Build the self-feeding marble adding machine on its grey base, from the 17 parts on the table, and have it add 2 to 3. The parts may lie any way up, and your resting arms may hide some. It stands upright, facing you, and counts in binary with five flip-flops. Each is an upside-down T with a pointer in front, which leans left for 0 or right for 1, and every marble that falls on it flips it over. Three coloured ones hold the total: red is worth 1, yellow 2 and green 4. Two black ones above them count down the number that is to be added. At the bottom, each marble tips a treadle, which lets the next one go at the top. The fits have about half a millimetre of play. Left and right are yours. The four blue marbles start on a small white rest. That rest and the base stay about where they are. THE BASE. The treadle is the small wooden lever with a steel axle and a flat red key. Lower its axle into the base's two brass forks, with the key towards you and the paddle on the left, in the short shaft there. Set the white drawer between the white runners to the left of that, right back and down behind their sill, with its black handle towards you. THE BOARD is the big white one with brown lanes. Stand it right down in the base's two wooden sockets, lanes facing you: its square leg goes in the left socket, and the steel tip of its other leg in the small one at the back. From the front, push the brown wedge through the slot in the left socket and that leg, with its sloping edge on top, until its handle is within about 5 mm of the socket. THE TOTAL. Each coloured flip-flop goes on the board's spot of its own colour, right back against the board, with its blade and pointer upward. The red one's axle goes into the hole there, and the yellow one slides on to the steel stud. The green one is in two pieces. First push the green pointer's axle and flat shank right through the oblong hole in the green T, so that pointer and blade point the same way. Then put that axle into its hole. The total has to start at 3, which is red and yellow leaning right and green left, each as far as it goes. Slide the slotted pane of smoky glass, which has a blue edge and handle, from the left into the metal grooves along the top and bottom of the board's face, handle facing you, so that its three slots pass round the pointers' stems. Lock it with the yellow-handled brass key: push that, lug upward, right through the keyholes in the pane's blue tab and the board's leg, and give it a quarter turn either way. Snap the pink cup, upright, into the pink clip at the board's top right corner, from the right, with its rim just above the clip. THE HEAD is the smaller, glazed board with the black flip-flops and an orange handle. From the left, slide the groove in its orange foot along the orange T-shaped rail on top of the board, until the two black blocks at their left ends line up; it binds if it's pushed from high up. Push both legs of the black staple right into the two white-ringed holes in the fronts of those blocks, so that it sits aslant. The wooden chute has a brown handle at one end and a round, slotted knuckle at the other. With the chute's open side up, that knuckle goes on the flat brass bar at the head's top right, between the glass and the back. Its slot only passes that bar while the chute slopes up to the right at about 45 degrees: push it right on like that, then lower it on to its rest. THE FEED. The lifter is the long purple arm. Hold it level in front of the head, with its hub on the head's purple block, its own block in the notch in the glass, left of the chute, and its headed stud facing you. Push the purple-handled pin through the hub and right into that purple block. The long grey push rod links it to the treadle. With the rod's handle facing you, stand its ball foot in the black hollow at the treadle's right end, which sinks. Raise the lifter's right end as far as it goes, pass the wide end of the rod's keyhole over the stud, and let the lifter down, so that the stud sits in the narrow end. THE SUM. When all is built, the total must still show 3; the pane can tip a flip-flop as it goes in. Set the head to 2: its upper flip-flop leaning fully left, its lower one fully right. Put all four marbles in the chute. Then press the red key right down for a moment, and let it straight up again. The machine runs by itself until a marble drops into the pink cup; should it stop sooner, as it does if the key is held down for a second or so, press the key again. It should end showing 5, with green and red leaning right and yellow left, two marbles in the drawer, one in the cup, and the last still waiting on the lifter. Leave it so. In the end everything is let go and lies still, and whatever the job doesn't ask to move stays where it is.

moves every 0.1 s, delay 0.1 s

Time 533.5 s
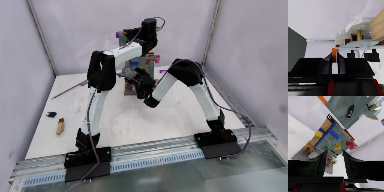C540 R489639470477480595571430502054 L473584486446499584502600502012

L504505502
L502502501
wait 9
L502499500
L505499500
L508500500
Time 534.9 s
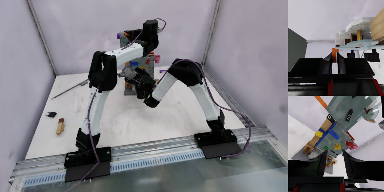C540 R489639470477480595571430502054 L474586486446499584501600501012

L511503500
L510507501
L507508502
L504507502
L502505502
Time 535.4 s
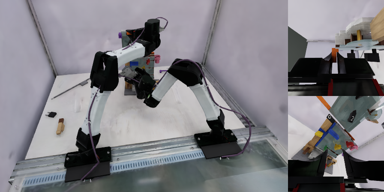C540 R489639470477480595571430502054 L477585486446499584502600503012

L501504501
L501505501
L501505501
L501505501
L501505501
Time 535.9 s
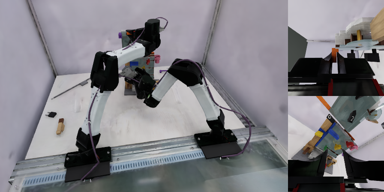C540 R489639470477480595571430502054 L477585486446499584502600503012

L501504501
L501503500
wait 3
L502501500
L503502501
L505502501
L506503502
